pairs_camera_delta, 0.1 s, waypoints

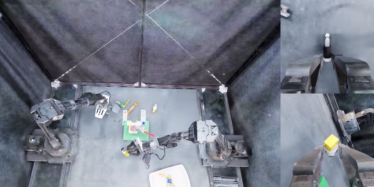R -84 337 1141, -94 32 9, -31 -72 -63, 23. L -244 119 1294, -7 44 90, -24 87 -44, 13. Camera 1256, 3 -42 -90

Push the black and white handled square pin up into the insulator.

R: position x=+0 y=+0 z=+0 rotation rx=-0.1 ry=-0.5 rz=-0.2 grip=-23 | L: position x=+6 y=-15 z=-23 rotation rx=+0.9 ry=+1.2 rz=-0.9 grip=-13
